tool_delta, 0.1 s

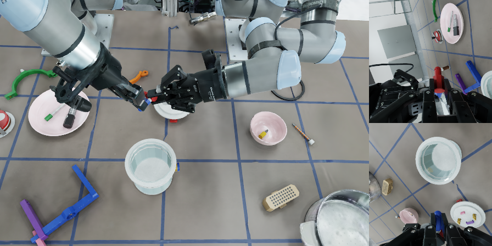R -75 518 348, 49 87 0, -71 39 58, 12. L -44 525 375, -94 35 -2, 35 92 -20, 18. Camera 801, 5 86 50, 100 -5 0

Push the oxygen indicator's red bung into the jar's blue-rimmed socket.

R500500500500500500491 L500500500500500500482
